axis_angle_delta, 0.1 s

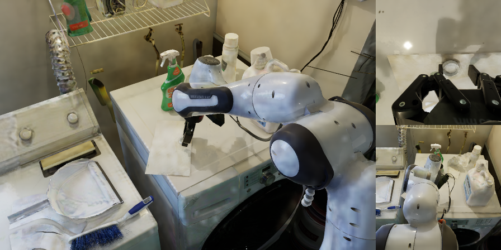R 651 124 112, 7 19 -98, -90 43 2, 51. Camera -90 392 925, 68 -25 -69, -35 -94 0

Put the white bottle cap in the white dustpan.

position: 0.8 0.3 -0.6; rotation: -0.04 -0.99 -0.12 0.9; gripper: 5.2
